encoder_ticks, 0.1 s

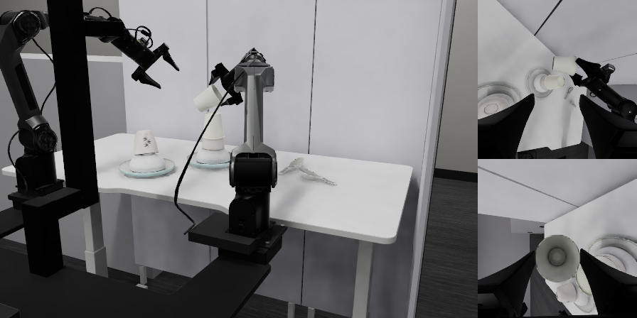R joints 24 137 -133 44 50 19, 533 49 232, 42 75 -50, -1 -55 -84, 76. L joints -17 79 -68 -19 34 -39, 379 152 295, 67 -38 -64, 26 -69 68, 75. Camera -818 -645 426, 88 40 -27, 42 -91 1
2322,3611,535,2552,2616,2268,76,1858,2951,1278,1835,2438,1609,75

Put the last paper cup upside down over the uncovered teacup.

2370,3575,584,2667,2654,2395,74,1922,2839,1391,1743,2455,1482,74
